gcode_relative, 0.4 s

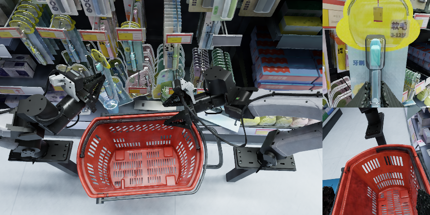R 97 -45 573, -20 92 -34, 94 7 -34, 82. L 157 156 671, 81 -59 5, -59 -80 10, 13. Camera -206 -25 1222, 45 0 -90, 3 -100 2

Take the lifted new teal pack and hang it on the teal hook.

T1 G91 G1 X-5.7 Y-21.8 Z-3.8 A-9.8 B1.1 C-3.6 S81.6
T2 G91 G1 X20.5 Y53.6 Z-13.8 A-0.3 B1.0 C9.1 S0.0
